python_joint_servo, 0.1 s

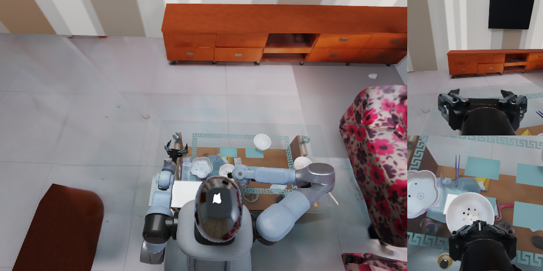R joints 19 39 -83 125 130 -11 64, 357 -138 40, 28 5 -96, 17 -99 0, 6. L joints 74 -80 -31 -116 -9 25 6, 537 205 147, 95 -16 -28, -16 -99 0, 103. Camera -97 42 1384, 48 1 -88, 3 -100 1
right.servo_j([0.339, 0.675, -1.451, 2.173, 2.276, -0.200, 1.110])
right.gripper.move(0.006)
left.servo_j([1.293, -1.389, -0.544, -2.017, -0.158, 0.443, 0.104])
left.gripper.move(0.103)

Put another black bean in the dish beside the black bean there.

right.servo_j([0.411, 0.725, -1.379, 2.219, 2.411, -0.197, 1.206])
right.gripper.move(0.001)
